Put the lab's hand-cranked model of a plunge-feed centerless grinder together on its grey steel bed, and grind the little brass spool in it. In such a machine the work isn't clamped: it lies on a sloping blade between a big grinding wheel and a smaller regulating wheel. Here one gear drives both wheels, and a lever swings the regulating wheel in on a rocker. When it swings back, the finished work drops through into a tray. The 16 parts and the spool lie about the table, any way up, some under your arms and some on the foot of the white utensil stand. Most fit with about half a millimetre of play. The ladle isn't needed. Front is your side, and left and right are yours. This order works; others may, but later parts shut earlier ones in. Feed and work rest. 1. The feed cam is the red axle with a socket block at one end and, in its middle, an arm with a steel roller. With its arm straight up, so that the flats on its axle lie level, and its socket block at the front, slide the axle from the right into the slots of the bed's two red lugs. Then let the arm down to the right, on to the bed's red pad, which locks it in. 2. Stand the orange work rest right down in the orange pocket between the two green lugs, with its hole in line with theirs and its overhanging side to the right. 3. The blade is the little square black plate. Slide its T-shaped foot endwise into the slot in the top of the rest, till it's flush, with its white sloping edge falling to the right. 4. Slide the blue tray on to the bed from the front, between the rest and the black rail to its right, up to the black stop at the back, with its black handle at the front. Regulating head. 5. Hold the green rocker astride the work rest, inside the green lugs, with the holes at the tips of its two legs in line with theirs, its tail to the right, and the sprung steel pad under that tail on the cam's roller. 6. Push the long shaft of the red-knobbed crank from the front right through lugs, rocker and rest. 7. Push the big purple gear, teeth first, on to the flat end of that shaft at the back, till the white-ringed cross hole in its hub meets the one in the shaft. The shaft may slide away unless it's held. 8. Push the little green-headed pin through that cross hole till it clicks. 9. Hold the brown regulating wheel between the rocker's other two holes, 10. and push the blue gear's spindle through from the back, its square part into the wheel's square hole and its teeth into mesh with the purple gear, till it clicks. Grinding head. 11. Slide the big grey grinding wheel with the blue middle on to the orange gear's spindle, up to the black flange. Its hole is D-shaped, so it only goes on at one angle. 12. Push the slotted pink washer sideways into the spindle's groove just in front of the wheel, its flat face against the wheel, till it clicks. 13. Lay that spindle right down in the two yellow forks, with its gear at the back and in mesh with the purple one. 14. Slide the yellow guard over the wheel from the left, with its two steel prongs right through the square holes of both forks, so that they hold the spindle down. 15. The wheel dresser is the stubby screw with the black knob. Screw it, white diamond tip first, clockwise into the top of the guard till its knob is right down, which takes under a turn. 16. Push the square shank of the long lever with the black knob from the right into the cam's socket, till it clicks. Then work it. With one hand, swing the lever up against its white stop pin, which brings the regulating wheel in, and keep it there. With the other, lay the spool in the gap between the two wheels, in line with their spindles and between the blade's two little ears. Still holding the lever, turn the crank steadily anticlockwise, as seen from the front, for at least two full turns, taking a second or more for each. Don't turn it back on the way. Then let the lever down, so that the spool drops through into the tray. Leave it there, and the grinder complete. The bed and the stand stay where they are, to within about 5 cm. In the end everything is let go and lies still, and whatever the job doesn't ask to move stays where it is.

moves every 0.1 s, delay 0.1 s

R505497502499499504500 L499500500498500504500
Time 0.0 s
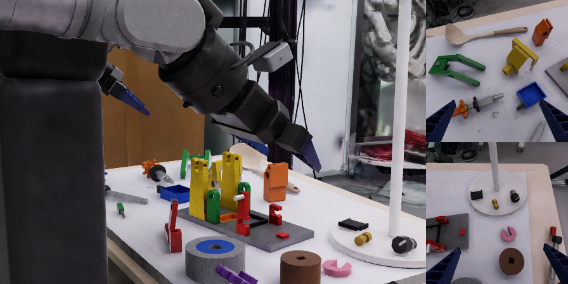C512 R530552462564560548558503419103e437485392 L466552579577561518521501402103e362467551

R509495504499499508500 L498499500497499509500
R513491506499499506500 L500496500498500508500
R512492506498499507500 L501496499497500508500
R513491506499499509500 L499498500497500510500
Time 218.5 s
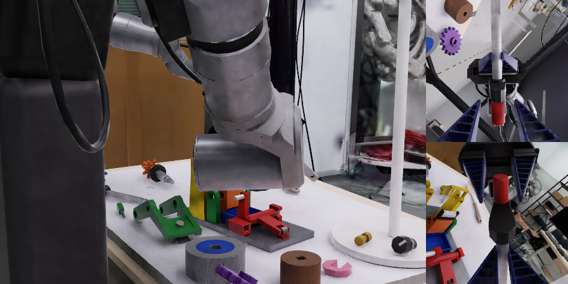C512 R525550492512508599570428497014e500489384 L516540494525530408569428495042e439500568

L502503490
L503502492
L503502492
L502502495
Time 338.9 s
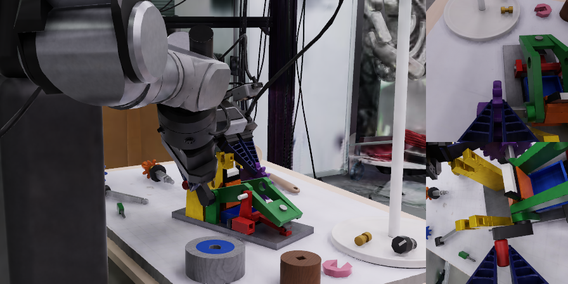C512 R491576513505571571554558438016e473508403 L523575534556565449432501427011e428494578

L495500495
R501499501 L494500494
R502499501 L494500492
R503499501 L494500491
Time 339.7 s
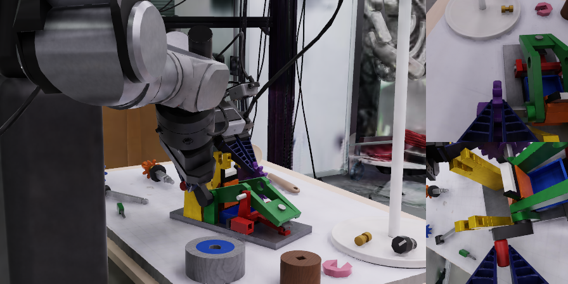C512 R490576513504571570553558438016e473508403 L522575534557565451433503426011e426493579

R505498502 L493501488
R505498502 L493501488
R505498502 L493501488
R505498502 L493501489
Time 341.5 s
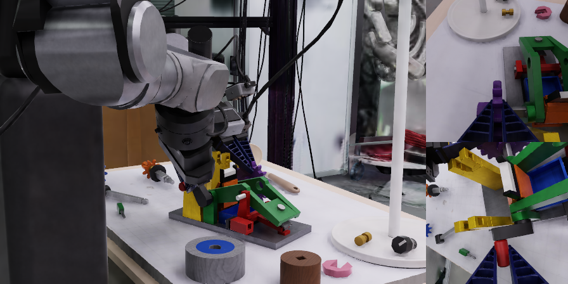C512 R490576513503571570553558438016e472508403 L521575535559563450434503425011e424494578

R506497503 L498500499497499499490
R507497503 L499500501497500499490
R507498503 L499499500499499500490
R506498502
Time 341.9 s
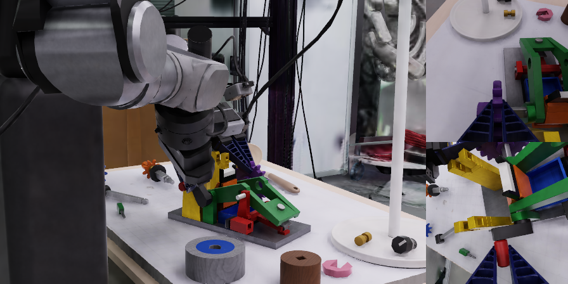C512 R490576513503571570553558438016e472508403 L521575535561562450435502424011e422496576

R506498502 L500499498
R507498502 L500498498
R507498502 L500498498
R507498502 L500498498
R507498502 L500498498
R507498502 L500498498
R507498502 L500498498
R507498502 L500498498
R507498502 L500498498
R507498502 L500498498
R507498502 L500498498
R507498502 L500498498
R507498502 L500498498
R507498502 L500498497
R507498502 L499498496
R507498502 L498498495
R507498502 L498498494
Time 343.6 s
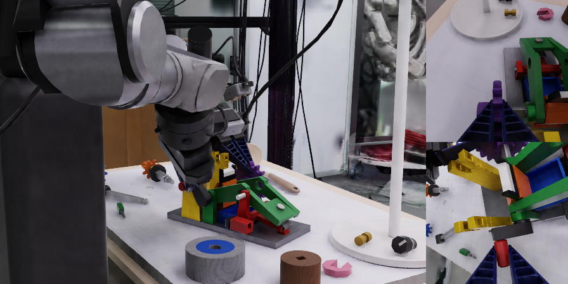C512 R490576513503571570553558439016e472508403 L521575536561562451436502423011e421496576

R507498502 L497499492
R507498502 L497499492
R507498502 L497499493
R507498502 L497499493
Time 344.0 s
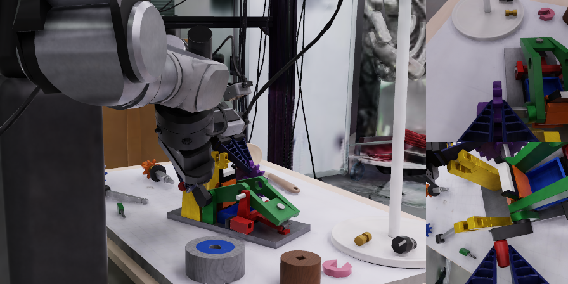C512 R490576513503571570553558439016e472508403 L521575536562562451436503423011e421496576

R507498502 L497499492
R507498502 L498499492
R507498502 L498499493
R507498502 L497499493
R507498502 L497499493
R507498502 L498499493
R507498502 L498499493
R507498502 L497499493
R507498502 L497499493
R507498502 L498499493
R507498502 L497499495498500500490
R507498502 L497499498497499499490
R507498502 L498499500497498499490
R507498502 L499499501497499498490
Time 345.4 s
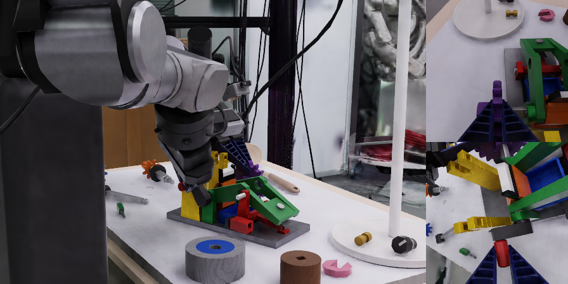C512 R490576513503571570553558439016e472508403 L520575536563561451437502422011e420496576

R507498502 L499498501499498499490
R507498502
R507498502 L500498499
R507498502 L501499498
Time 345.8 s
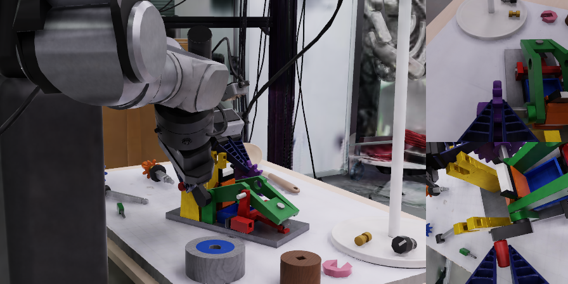C512 R490576513503571570553558439017e472508403 L520575537564560452439502421011e418497575

R507498502 L500499498
R507498502 L501498499
R507498502 L501498498
R507498502 L501498498
R507498502 L501499499
R507498502 L501498499
R507498502 L500498498
R507498502 L500499498
R507498502 L501498498
R507498502 L501498498
R507498502 L500498498
R507498502 L500498498
R507498502 L500498496
R507498502 L499499495
R507498502 L498499494
R507498502 L498498493
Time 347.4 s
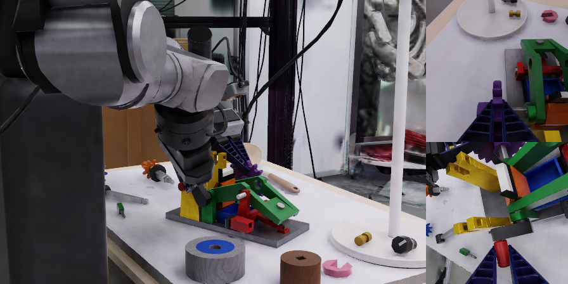C512 R490576513503571570553558439017e472508403 L520575537565560453440502420011e418497575

R507498502 L498499493
R507498502 L498499493
R507498502 L498499493
R507498502 L498499493
R507498502 L498499493
R507498502 L498499493
R507498502 L498499493
R507498502 L498499493
R507498502 L498499493
R507498502 L498499493
R507498502 L498499493
R507498502 L498499493
R507498502 L498499493
R507498502 L498499494
R507498502 L498499494
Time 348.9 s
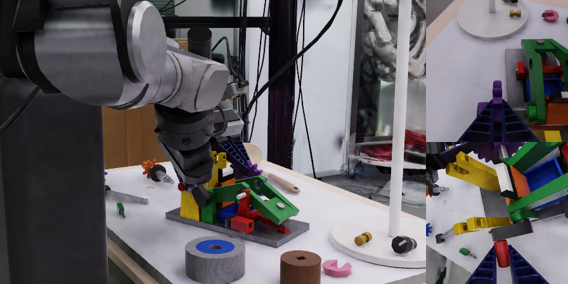C512 R490576513503571570553558439017e472508403 L520575537565560453440503420011e418497575

R507498502 L498499497499499499490
R507498502 L498499499
R508497503 L499499501499499500490
R508497503 L501499503
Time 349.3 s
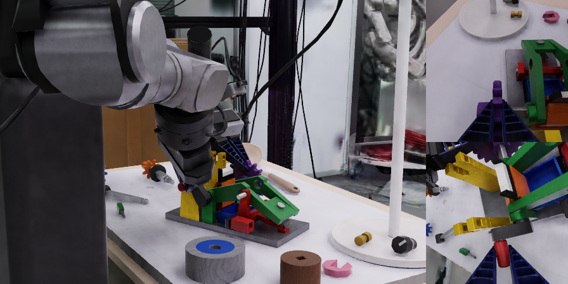C512 R490576513503571570553558439017e472508403 L519574537566559454440503420011e417497575

R507497503 L502499504499499500490
R507498502 L504498504
R507498502 L505497505
R507498502 L506497506
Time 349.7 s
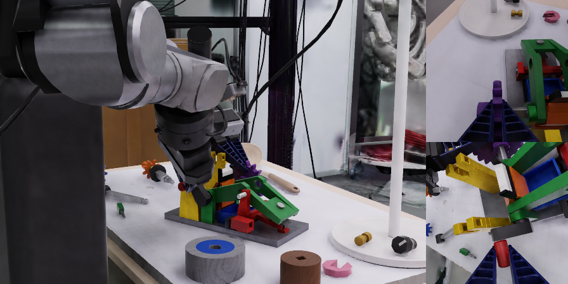C512 R490576513503571570553558439017e472508403 L519575537565560453441501419011e417497575

R507498502 L507497507
R507498502 L508497508
R507498502 L508497510
R505498501 L509497511
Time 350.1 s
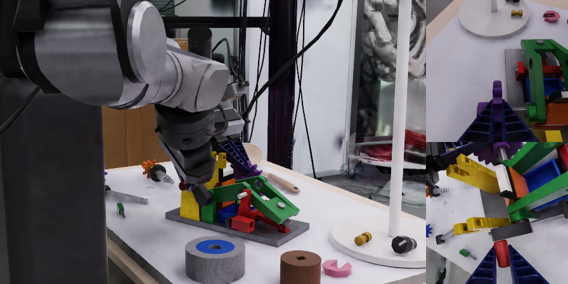C512 R490576513504571570553558439017e472508403 L520575538565560453441501419011e418497575

R504499501 L509497511
R503499501 L509497512
R502499501 L508497512500499497490
L509496512502498498490
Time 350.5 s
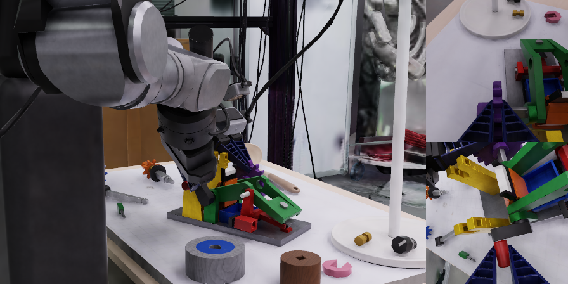C512 R491576513504571571554558439017e473508404 L520575538564560453441500420011e419497574

L508496512502498498490
L508497512502498498490
L508497512502498498490
L507496512502498498490
L507496512502498498490
L507496512502498498490
L507496512502498498490
L507496512502498498490
L507496512502498498490
L507496512502498498490
L507496512502498498490
L507496512502498498490
L507496512502498498490
L507496512502498499490
L507497513503498499490
L507497514504499500490
L507497515504499500490
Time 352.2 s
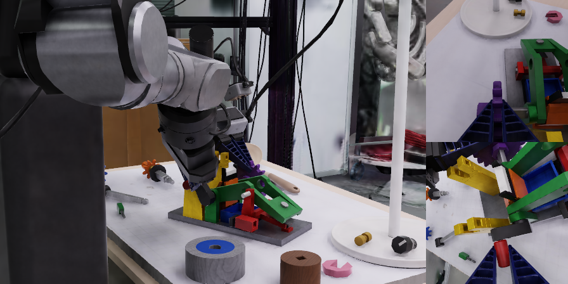C512 R492576514505571571554558439017e473508404 L521575538563562453441499419011e420497575

L507497516504499499490
L507497516504498499490
L507497516504498499490
L507497515504498498490
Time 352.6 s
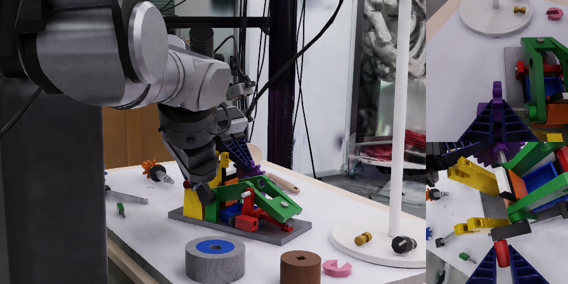C512 R492575514505570571554558439017e473508404 L521575539562563454441499419011e420497576

R499501499 L507497515503498498490
R499501499 L507496515503498498490
R499501499 L507496515503498498490
R499501499 L507497515503498498490
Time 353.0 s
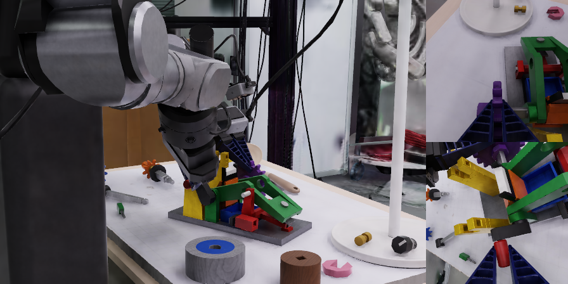C512 R492575514505570571554558439017e473508404 L521575539562564454441500419011e421496576

R499501499 L507497515503498498490
R498501499 L507497515503498498490
R498501499 L507496515503498498490
R499501499 L507496515503498498490
R499501499 L507497515503498498490
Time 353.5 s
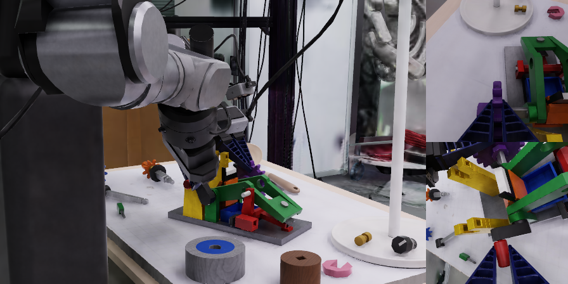C512 R492575514505570571554558439017e473508404 L521575539562564454441500419011e421496576

R499501498 L508497514502499498490
R499501498 L507496514502499498490
R499501498 L507497515503498498490
R498501498 L507497514503498498490
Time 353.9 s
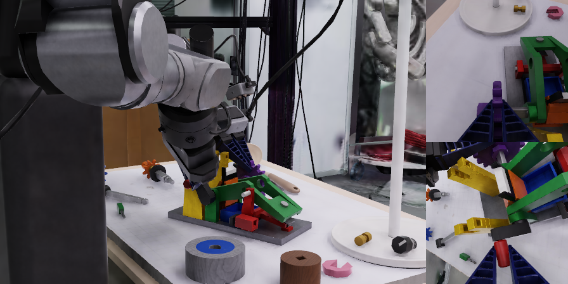C512 R492575514505570571554558439017e473508404 L521575539562564454440499420011e421496576

R498501498 L507496514503498498490
R499501498 L507496514503498498490
R498502498 L507496514502498497490
R498502498 L507497514502498497490
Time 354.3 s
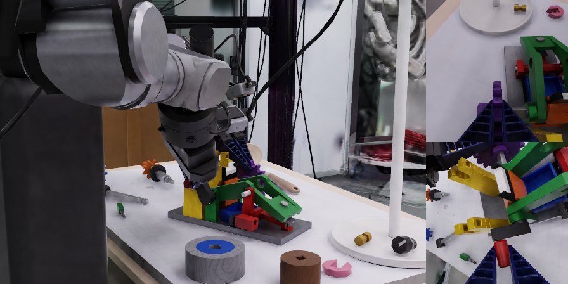C512 R492575514505570571554558439017e473508404 L521575539562564454440500420011e421496576

R498502498 L507497514502497498490
R499502498 L508497514503497498490
R499502498 L508497514503498498490
R498502498 L508496514502498498490
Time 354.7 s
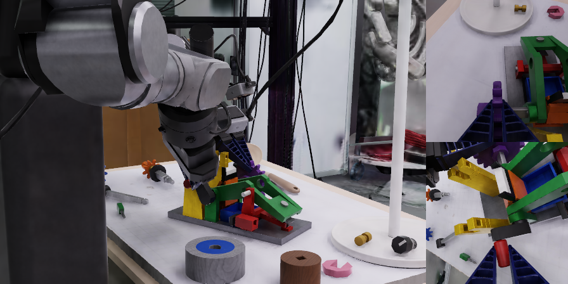C512 R492575514505570571554558439017e473508404 L521575539562564454441500420011e421496576

R498502498 L507496514502498498490
R498502498 L507496514503498498490
R498502498 L508496514503498498490
R498502498 L507496514503498498490
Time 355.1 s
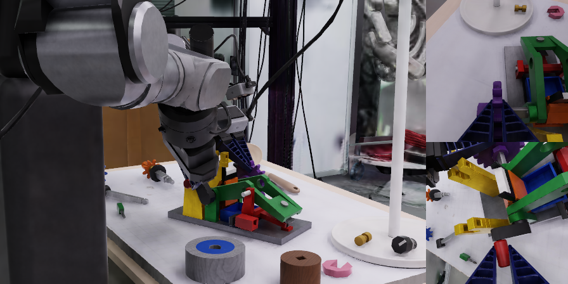C512 R492575514505570571554558439017e473508404 L521575539562564454441500419011e421496576

R498502498 L507496514502498498490
R499502498 L507496514502498497490
R499502498 L508497514502498498490
R498502498 L508497514503498498490
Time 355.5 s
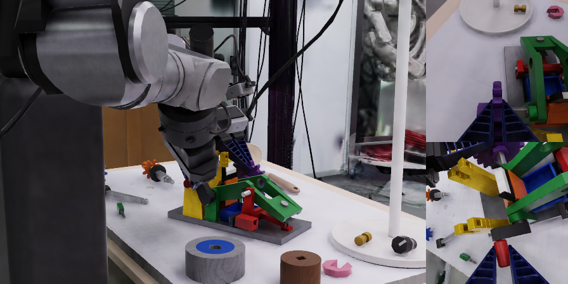C512 R492575514505570571554558439017e473508404 L521575539562564454440500420011e421496576

R498502498 L508496514503498498490
R499502498 L508496514503498498490
R499502498 L507496514502498498490
R498502498 L507496514502498497490
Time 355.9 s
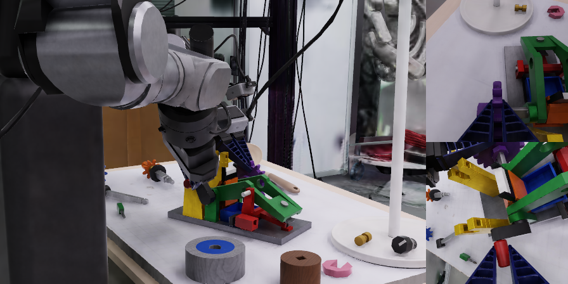C512 R492575514505570571554558439017e473508404 L521575539562564454441500420011e421496576

R498502498 L508496514503498498490
R499502498 L508497514503498498490
R499502498 L507496513503498498490
R498502498 L507496514502498498490
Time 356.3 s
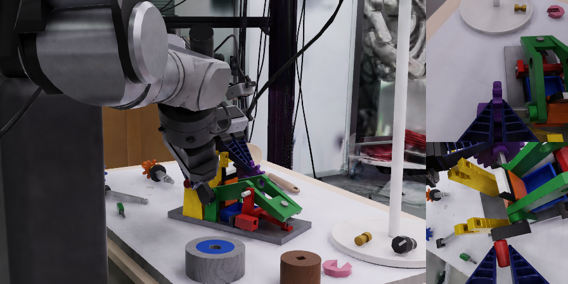C512 R492575514505570571554558439017e473508404 L521575539562564454441500420011e421496576

R498502498 L507496514502498497490
R499502498 L507497514502498498490
R499502498 L508497513503498498490
R498502498 L508497513503498498490
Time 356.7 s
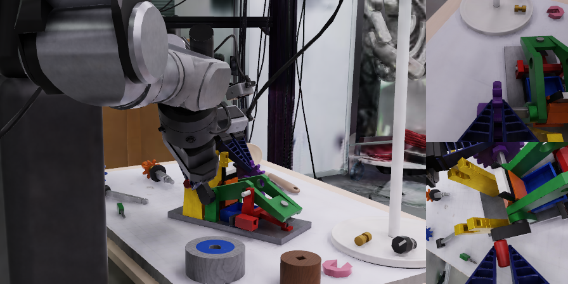C512 R492575514505570571554558439017e473508404 L521575539562564454441500420011e421496576

R498502498 L507496513503498498490
R499502498 L507496514502498498490
R499502498 L507496514502498498490
R498502498 L507496513502498498490
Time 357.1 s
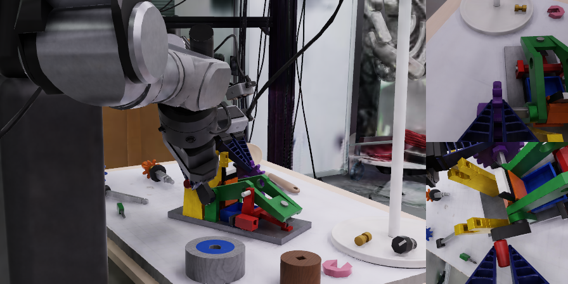C512 R492575514505570571554558439017e473508404 L521575539562564454441500419011e421496576

R498502498 L507496513503498498490
R499502498 L507496513503498498490
R499502498 L507496513502499497490
R498502498 L507496513502499497490
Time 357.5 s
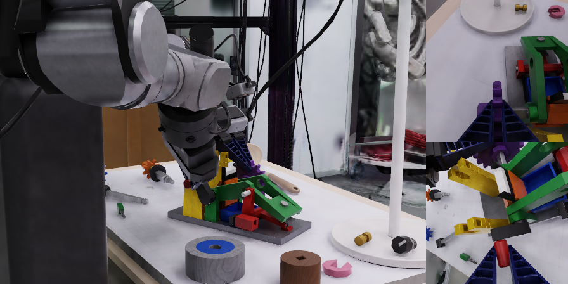C512 R492575514505570571554558439017e473508404 L521575539562564454440500420011e421496576

R498502498 L508497514502498498490
R499502498 L508497513502497498490
R499502498 L508497513502497498490
R498502498 L508496513503498498490
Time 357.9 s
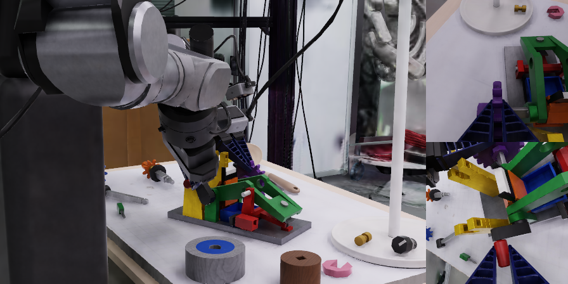C512 R492575514505570571554558439017e473508404 L521575539562563454440500420011e421496576

R499502498 L507496513503498498490
R499502498 L507496513503498498490
R498502498 L507496513502498498490
R498502498 L508496513502498498490
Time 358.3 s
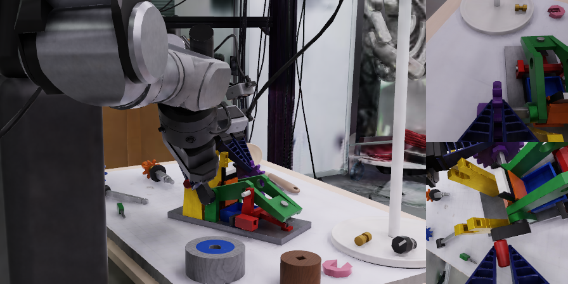C512 R492575514505570571554558439017e473508404 L521575539562564454441500419011e421496576

R499502498 L508496513502498498490
R499502498 L507496513503498498490
R500501499 L508496511504498500490
R501500499 L508496510505499502490
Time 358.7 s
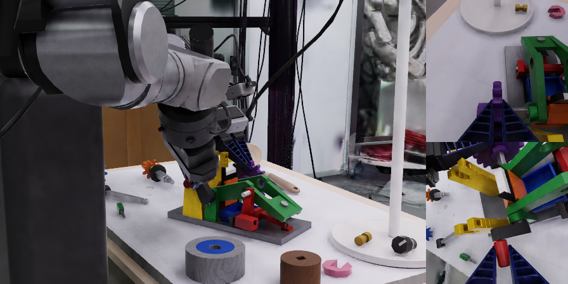C512 R492575514505570571554558439017e473508404 L521575539561565455442500419011e422496577

R501499499 L508496509507500504490
R501499498 L508497509508499505490
R502499498 L509497508509499507490
R502499497 L509498508510500509490
